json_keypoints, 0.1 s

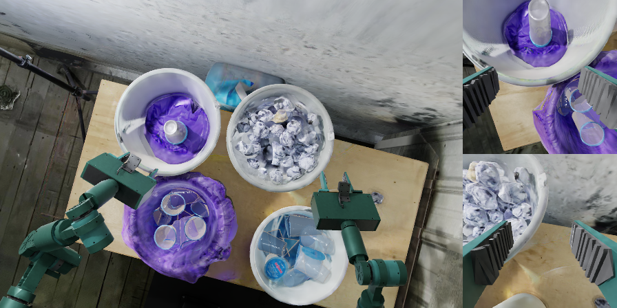R 682 -232 301, 65 22 -73, 26 -96 -5, 55. L 560 279 334, 34 -8 -94, -23 -97 0, 79. Camera 623 47 1384, 4 1 -100, 30 -96 0
{"right": {"points": [604.7, -257.4, 388.7, 672.5, -195.4, 302.9, 692.2, -267.6, 299.0]}, "left": {"points": [519.3, 289.6, 446.7, 548.3, 231.5, 334.4, 571.1, 327.4, 333.9]}}

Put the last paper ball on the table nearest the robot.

{"right": {"points": [621.1, -201.1, 399.4, 686.4, -133.3, 316.0, 713.6, -202.9, 314.2]}, "left": {"points": [520.1, 287.5, 446.7, 548.4, 229.6, 334.4, 570.4, 324.6, 333.2]}}
